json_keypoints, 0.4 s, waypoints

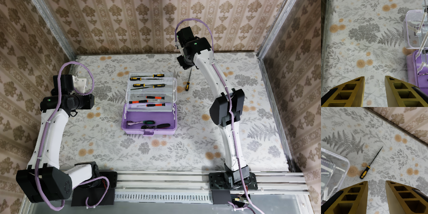R 510 -126 202, 50 -3 -87, 39 -89 25, 24. L 300 328 209, 57 0 -82, -2 -100 -1, 25. Camera -150 -38 954, 48 5 -87, 2 -100 -5
{"right": {"points": [450.0, -122.3, 305.9, 501.6, -106.4, 196.6, 518.6, -144.9, 207.6]}, "left": {"points": [231.7, 328.6, 308.2, 299.4, 305.6, 209.2, 300.1, 350.7, 209.5]}}

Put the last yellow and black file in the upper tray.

{"right": {"points": [469.4, -126.0, 213.8, 513.7, -112.8, 101.0, 510.3, -155.4, 102.7]}, "left": {"points": [231.9, 328.4, 308.0, 299.4, 305.2, 209.0, 300.2, 350.8, 209.3]}}
